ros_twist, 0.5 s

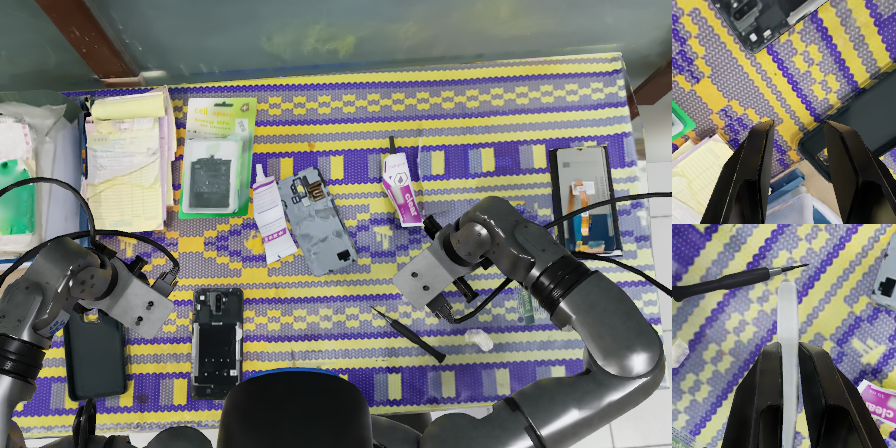R 210 -145 97, -24 31 -92, 79 61 0, 9. L 203 233 120, -8 -11 -99, -81 59 0, 28. Camera 109 -22 937, 21 -1 -98, -4 -100 0

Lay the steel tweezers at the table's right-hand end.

right_twist: {linear: {x: -0.019, y: -0.115, z: 0.059}, angular: {x: -0.01, y: 0.00, z: -0.59}}
right_gripper: {position: 0.003}
left_twist: {linear: {x: 0.000, y: 0.000, z: 0.000}, angular: {x: 0.00, y: 0.00, z: 0.00}}
left_gripper: {position: 0.030}
